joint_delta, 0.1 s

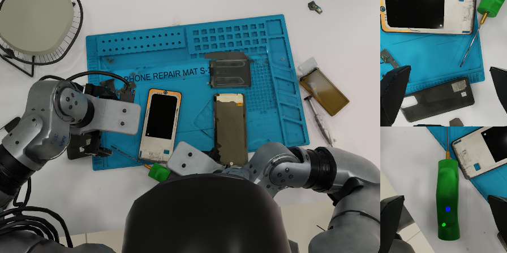R joints -46 -33 51 -40 105 58 -55, 129 36 83, 16 59 -79, 80 -55 -25, 82. L joints -59 76 -48 -23 -10 35 -78, 229 154 101, -9 -27 -96, -98 20 3, 82. Camera 110 20 730, 18 -1 -98, -7 -100 0

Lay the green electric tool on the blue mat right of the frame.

R497521512509492495490500 L461508461497485499522500
